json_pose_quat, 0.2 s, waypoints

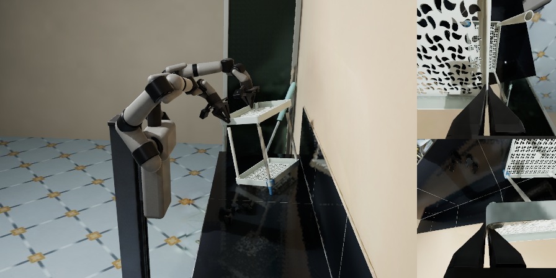R 334 100 382, 61 -22 -76, 42 90 8, 4. L 420 373 375, 24 -2 -97, -88 43 -23, 3. Base. Camera 499 -1617 925, -14 93 -34, 99 15 0
{"right": {"position": [0.334, 0.100, 0.382], "rotation": [0.342, 0.217, 0.913, -0.038], "gripper": 0.004}, "left": {"position": [0.420, 0.373, 0.375], "rotation": [0.098, -0.530, 0.839, -0.072], "gripper": 0.003}, "base": [0.000, 0.000, 0.000]}

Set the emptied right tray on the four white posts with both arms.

{"right": {"gripper": 0.000}, "left": {"gripper": 0.000}, "base": [0.000, 0.010, 0.000]}
